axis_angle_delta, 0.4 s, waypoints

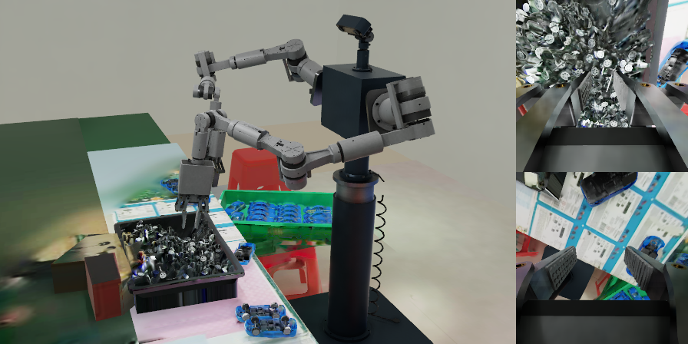R 444 -210 140, 15 7 -99, 43 -90 0, 67. L 590 129 151, 13 -8 -99, -98 12 -14, 31. Camera 930 1680 888, -32 -88 -34, -94 34 0

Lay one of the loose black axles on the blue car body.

right position: 0.0 0.0 0.0; gripper: 6.9
left position: -1.1 -0.1 -2.5; rotation: 0.00 0.12 -0.99 14.3; gripper: 3.7
